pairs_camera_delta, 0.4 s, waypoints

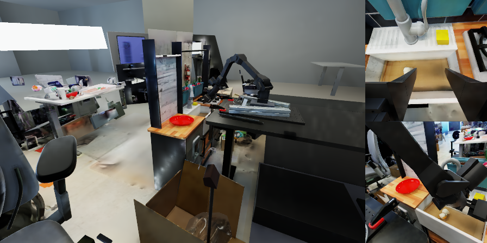R 206 -179 1565, -53 65 55, 47 -31 83, 60. Camera 593, 0 -93 -38

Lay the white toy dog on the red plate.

position x=-23 y=+69 z=-73 rotation rx=-3.3 ry=-0.7 rz=-7.3 grip=+13
